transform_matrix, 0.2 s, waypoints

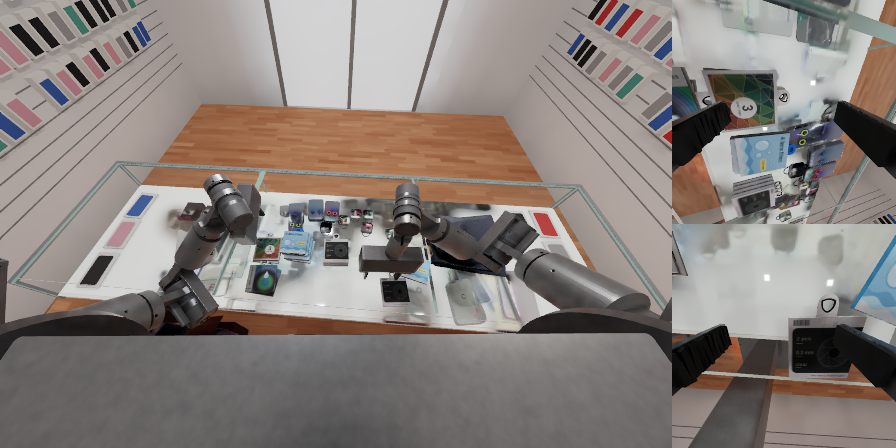R 344 -150 50, 1 3 -100, -2 -100 -3, 96. L 500 261 103, 26 0 -97, 97 0 26, 96. Base. Head 0 56. Camera 64 1 768, 56 -1 -83, -1 -100 0
right matrix: 1.000 -0.025 0.006 0.344 -0.025 -0.999 0.032 -0.150 0.005 -0.032 -0.999 0.050; gripper: 0.096
left matrix: 0.001 0.966 0.258 0.500 1.000 -0.001 -0.001 0.261 0.000 0.258 -0.966 0.103; gripper: 0.096
base: 0.000 0.000 0.000
head: 0.000 0.975

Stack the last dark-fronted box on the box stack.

right matrix: 1.000 0.001 -0.001 0.305 0.001 -1.000 0.000 -0.201 -0.001 0.000 -1.000 0.041
left matrix: 0.011 0.966 0.259 0.500 1.000 -0.010 -0.005 0.261 -0.002 0.259 -0.966 0.103
base: -0.001 0.000 0.000
head: 0.000 0.974
